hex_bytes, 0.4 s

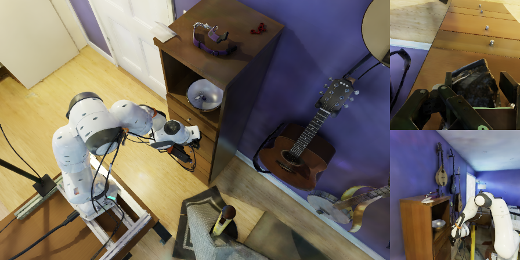R -19 1275 563, 24 95 21, -82 9 56, 61. Camera 1327, 0 89 45, 100 0 0

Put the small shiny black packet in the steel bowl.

79280C4907C28FE477BD8
